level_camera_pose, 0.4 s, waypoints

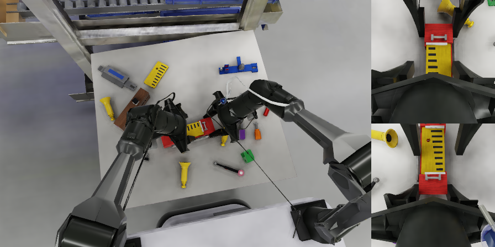R 85 729 200, -52 84 -16, -29 0 96, 50. L 10 705 186, 44 89 14, 30 0 -95, 63. Camera 750, 1 96 27, 100 -1 0
R521682300448584484471500596050 L503676297544589514530500405063

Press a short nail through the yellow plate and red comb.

R521682300448584484471500596007 L496666299547587516535499406063
